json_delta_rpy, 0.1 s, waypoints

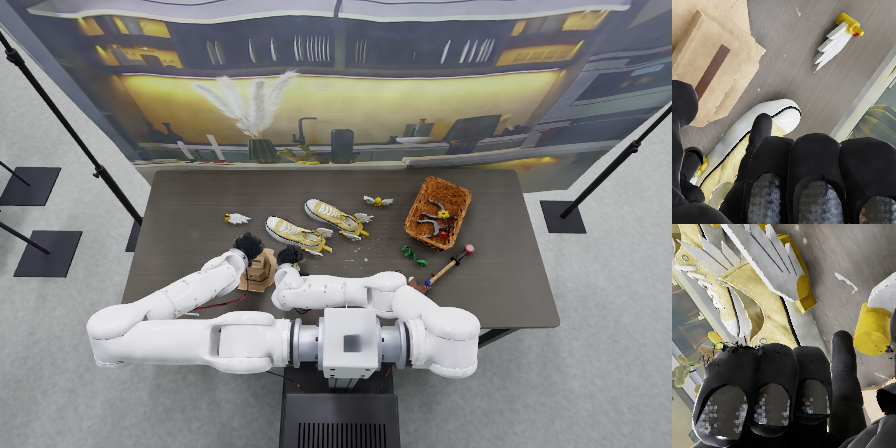R 371 177 42, 9 -13 -99, -98 -20 -6, 33, tips -2 -136 203, 2 -173 196, 2 -128 109, 15 -127 98, 24 -125 89. L 371 330 135, 2 13 -99, 97 -24 -1, 46, tips -25 130 196, -15 183 192, -18 123 105, -6 123 92, 0 126 80. Camera -151 42 1347, 47 -2 -88, 0 -100 2

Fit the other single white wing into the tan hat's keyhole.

{"right": {"position": {"x": -1.5, "y": -0.9, "z": -2.0}, "rotation": {"roll": -0.1, "pitch": 0.6, "yaw": 0.0}, "grip": 0.39, "thumb": {"thumb_x": 0.3, "thumb_y": -0.2, "thumb_z": -0.1}, "index": {"index_x": 0.2, "index_y": 0.3, "index_z": -0.1}, "little": {"little_x": -0.1, "little_y": 0.0, "little_z": -0.1}}, "left": {"position": {"x": 39.7, "y": 20.2, "z": 5.9}, "rotation": {"roll": 2.8, "pitch": -0.8, "yaw": -1.3}, "grip": 0.37, "thumb": {"thumb_x": 7.5, "thumb_y": 7.6, "thumb_z": -3.0}, "index": {"index_x": 5.7, "index_y": -8.5, "index_z": -3.3}, "ring": {"ring_x": 0.0, "ring_y": 0.0, "ring_z": -0.1}, "little": {"little_x": -0.1, "little_y": 0.0, "little_z": -0.1}}}
